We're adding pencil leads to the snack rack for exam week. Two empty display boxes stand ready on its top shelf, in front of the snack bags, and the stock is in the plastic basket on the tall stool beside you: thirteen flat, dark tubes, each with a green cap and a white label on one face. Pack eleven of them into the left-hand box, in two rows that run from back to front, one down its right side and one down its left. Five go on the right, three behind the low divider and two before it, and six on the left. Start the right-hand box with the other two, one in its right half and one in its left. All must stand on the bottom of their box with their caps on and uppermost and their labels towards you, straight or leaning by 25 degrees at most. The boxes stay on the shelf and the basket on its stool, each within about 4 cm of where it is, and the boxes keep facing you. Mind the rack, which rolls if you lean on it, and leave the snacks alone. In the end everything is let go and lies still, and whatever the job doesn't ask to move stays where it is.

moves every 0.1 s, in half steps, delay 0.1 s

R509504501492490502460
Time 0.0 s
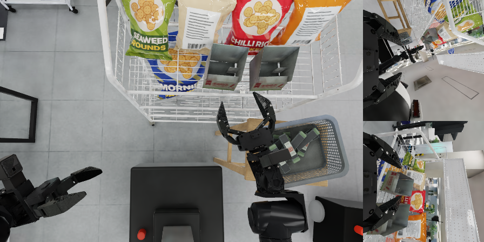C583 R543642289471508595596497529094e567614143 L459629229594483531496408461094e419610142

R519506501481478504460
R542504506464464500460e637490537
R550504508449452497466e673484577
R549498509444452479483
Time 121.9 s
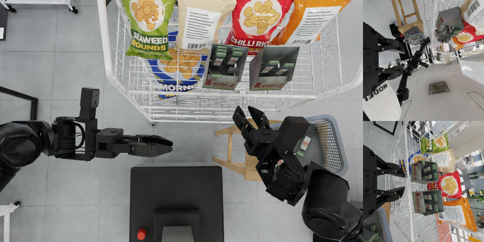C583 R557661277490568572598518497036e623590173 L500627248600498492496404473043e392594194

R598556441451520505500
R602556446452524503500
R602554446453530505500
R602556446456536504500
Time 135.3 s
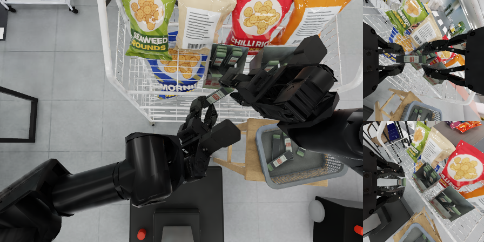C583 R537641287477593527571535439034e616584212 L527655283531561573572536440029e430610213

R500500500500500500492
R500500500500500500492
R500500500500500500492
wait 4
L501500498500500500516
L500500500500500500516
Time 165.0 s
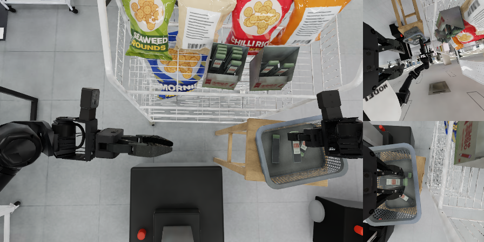C583 R606681258508599511599491508029e628578191 L501627248600498492496404472043e392594195

R412410544538506483490
R394428553546508485490
R389438560551506489490e471570478
R385444559554504496490e458588476
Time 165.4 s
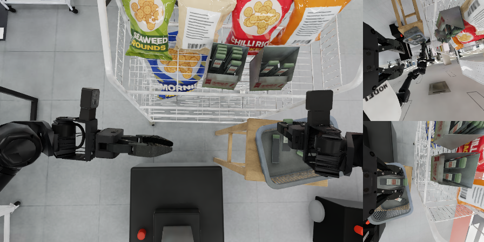C583 R591666268521590537597478498028e629578187 L501627248600498492496404472043e392594195

R386444560556504499490
R389442557555502501490
R384442549554498503490
R389434546554496503490
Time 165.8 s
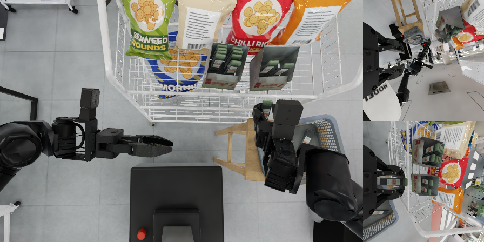C583 R567652283524563573597479486028e616597183 L501627248600498492496404472043e392594195

R390434541553494504490
R394432546554492510490e432558485
R399434550554488510490e435550489
R416452552551484510490
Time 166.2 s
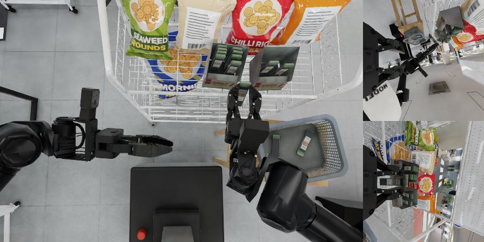C583 R547639292518534592598489485028e605608181 L501627248600498492496404472043e392594195

R426464559550480512490
R457480548538486509490
R477492533523490506490
R493498517511496502490
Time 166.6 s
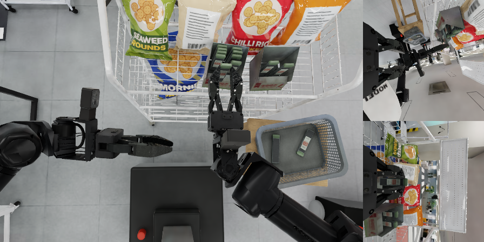C583 R534632302504505600600500496028e597613182 L501627248600498492496404472043e392594195

R502496508
R502496504
R504494505
R503494502
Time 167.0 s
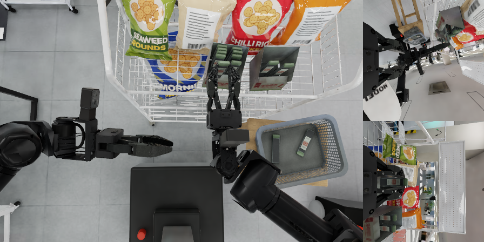C583 R533632303503503600600500497028e595614183 L501627248600498492496404472043e392594195

R503494502
R503496502
R503498502
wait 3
R503502517498506499490
R505506532499510497490
R503524538501512498490
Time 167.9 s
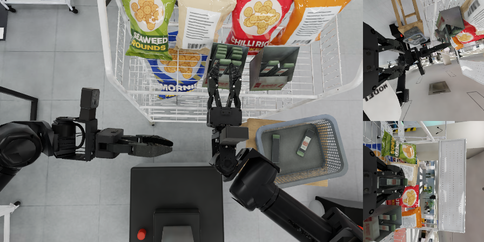C583 R534632306507503600600500493028e593615185 L501627248600498492496404472043e392594195

R506548538501512498490
R503570524498506499490
R501578513
R499564504
